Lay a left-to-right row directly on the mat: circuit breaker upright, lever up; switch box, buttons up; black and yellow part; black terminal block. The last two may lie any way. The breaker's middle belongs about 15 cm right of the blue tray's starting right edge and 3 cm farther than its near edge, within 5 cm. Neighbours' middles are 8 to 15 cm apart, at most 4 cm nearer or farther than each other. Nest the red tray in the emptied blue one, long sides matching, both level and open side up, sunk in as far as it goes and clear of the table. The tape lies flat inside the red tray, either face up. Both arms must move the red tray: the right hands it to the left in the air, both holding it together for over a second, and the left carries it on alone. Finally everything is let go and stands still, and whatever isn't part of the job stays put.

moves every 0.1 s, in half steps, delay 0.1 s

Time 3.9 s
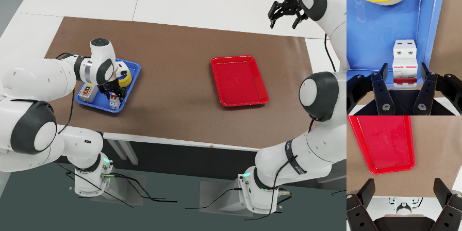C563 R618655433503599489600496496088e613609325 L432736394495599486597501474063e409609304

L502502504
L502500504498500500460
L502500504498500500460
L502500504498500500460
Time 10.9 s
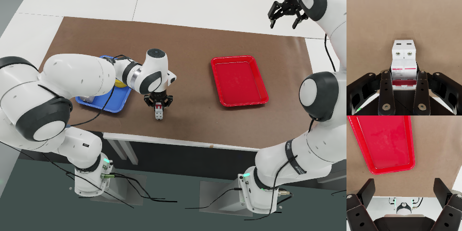C563 R618655433503599489600496496088e613609325 L489736381499599485600501498037e418608318

hold
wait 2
L496498498
L496498498
hold
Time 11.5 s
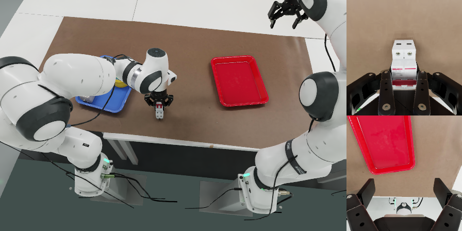C563 R618655433503599489600496496088e613609325 L489736381499599485600501498037e418608318

hold
hold
hold
L500500500500500500519
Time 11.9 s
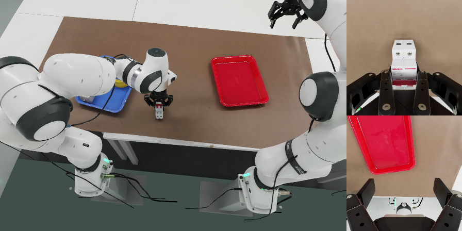C563 R618655433503599489600496496088e613609325 L489736381499599484600501498037e418608318

L498500500500500500519
L498500500500500500519
L498500500500500500514
hold
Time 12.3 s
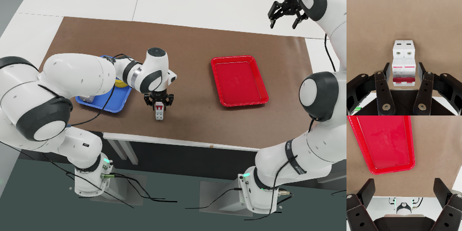C563 R618655433503599489600496496088e613609325 L489736381499599484600501498056e418608318

hold
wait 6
L498472498
L498442498
L496392502
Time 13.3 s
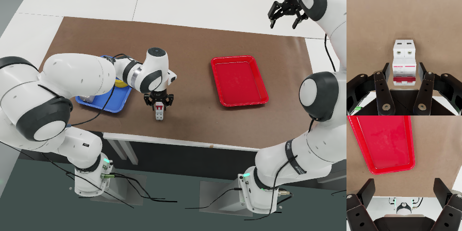C563 R618655433503599489600496496088e613609325 L489735381498599484600501498056e418608317

L495352507
L453348517506506497500
L414364525510510497500
L373404533510512497527
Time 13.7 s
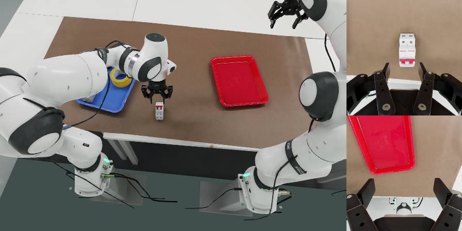C563 R618655433503599489600496496088e613609325 L485715383498599483600502497056e413608307

L347436540512514497527
L330468544512514501526
L320486545514516503514
L317496543515516505500
